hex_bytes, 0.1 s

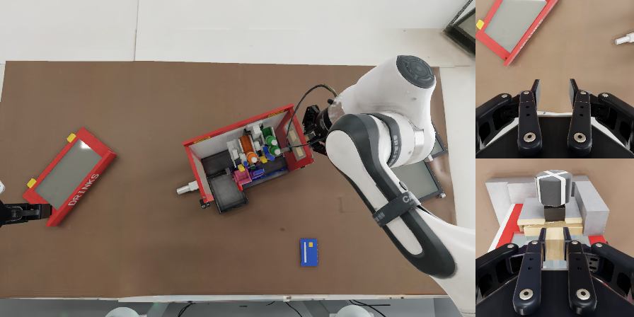R 202 709 158, -24 97 -9, 32 -1 -95, 21. L -399 549 -30, 0 100 0, 100 0 6, 41. Camera 890, 2 99 14, 100 -2 0

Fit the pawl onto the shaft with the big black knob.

80780281C800800800FFD80080080080080080088E
